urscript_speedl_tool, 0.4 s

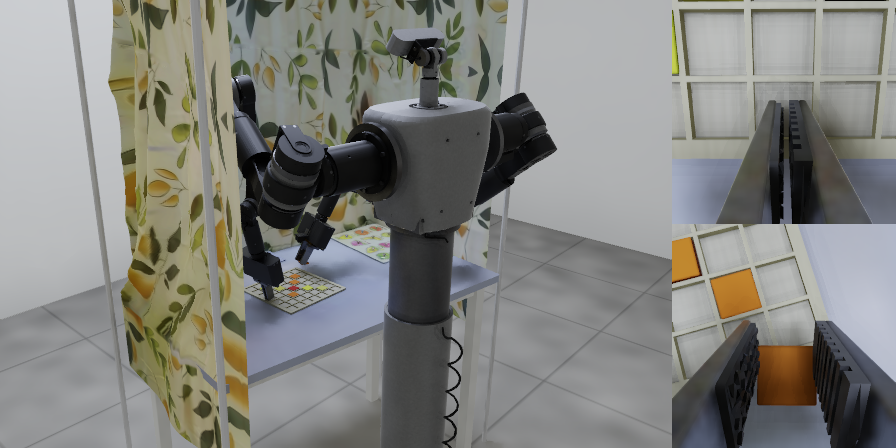R -111 828 1942, -43 88 -21, -49 -3 87, 24. L -197 854 1736, 17 97 18, 72 0 -69, 3. Camera 875, 0 34 94, 100 0 0

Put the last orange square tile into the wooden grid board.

speedl(in_tool([0.143, -0.205, 0.064, 0.14, 0.17, -0.37]), a=5) # right
rq_move(194) # right
speedl(in_tool([0.000, 0.000, 0.000, 0.00, 0.00, 0.00]), a=5) # left
rq_move(251) # left
